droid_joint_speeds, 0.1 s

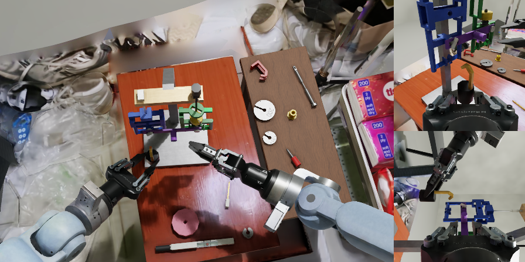R joints -44 37 -37 94 -53 6 36, 418 -27 238, 57 82 0, 0 0 100, 26. L joints 38 -32 39 -105 -46 2 -5, 427 70 151, 59 -63 -50, -73 -68 0, 30. Camera 108 6 1352, 30 -4 -95, -13 -99 0

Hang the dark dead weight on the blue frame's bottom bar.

[0.00, 0.00, 0.00, 0.00, 0.00, 0.00, 0.00, 0.74, -0.06, -0.05, -0.02, 0.07, -0.03, 0.04, 0.05, 1.00]
